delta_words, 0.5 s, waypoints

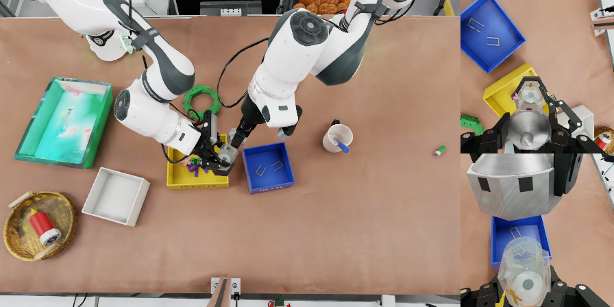R -25 808 268, 65 75 -11, 3 -17 -99, 55. L 16 691 282, -30 93 -19, -44 -31 -84, 51. Camera 1039, -1 95 32, 100 1 0

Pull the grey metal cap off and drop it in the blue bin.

R right 3 down 2 ccw 1 close 40 L right 6 up 3 away 7 tipaway 1 ccw 1 close 40
